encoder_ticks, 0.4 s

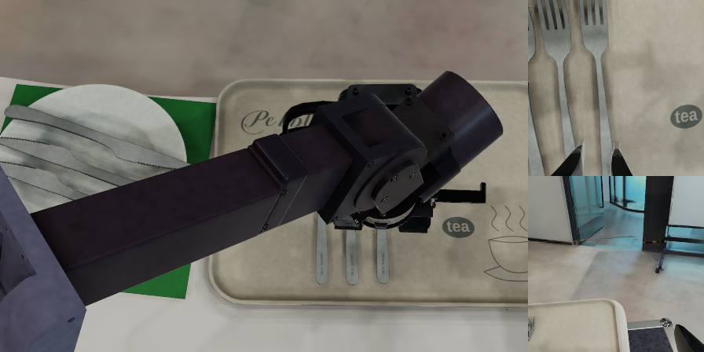R joints -2 2 0 0 3 2, 247 -319 228, 99 -8 -8, -9 -100 -4, 88. L joints -54 144 119 -44 -12 -47, 352 -134 66, 33 -16 -93, -9 -99 14, 18. Camera 73 -23 678, 45 0 -89, 1 -100 0
2023,2065,2047,2052,2083,2076,88,1436,3681,3403,1543,1910,1513,18

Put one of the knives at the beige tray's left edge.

2023,2065,2047,2052,2083,2076,88,1577,3559,3249,1542,2060,1969,18
